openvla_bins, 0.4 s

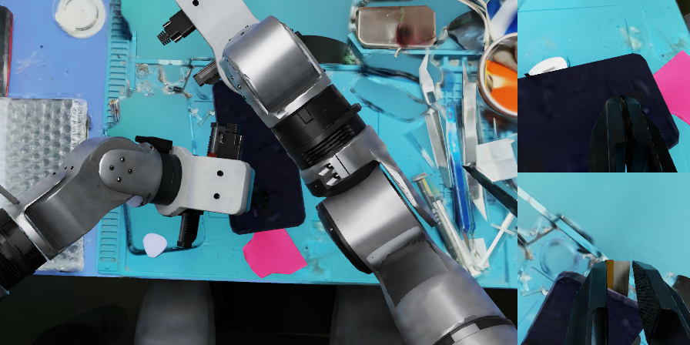R -19 -120 705, -12 -19 97, 79 -61 -2, 18. L 2 26 691, 78 16 60, -14 99 -8, 0. Camera 715, -2 -7 -100

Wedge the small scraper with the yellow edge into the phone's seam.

128 129 128 127 128 128 95 129 128 128 128 128 128 0
